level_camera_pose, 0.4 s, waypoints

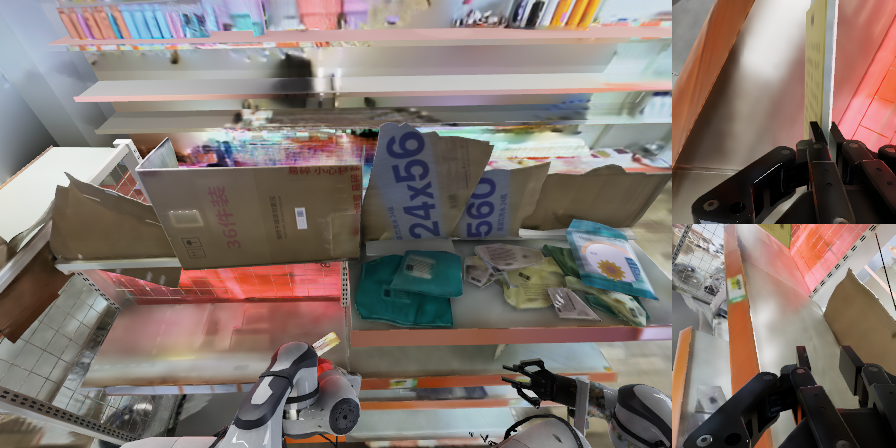R 511 956 299, -89 23 39, 17 -62 76, 30. L -69 946 341, -25 76 60, -48 -64 60, 8. Camera 1085, 0 72 70, 100 0 0
R628739325411523539517438576030 L483737335475576560452436560008

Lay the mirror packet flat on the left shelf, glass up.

R656745347432533565522424561031 L449743351444565551444425535000
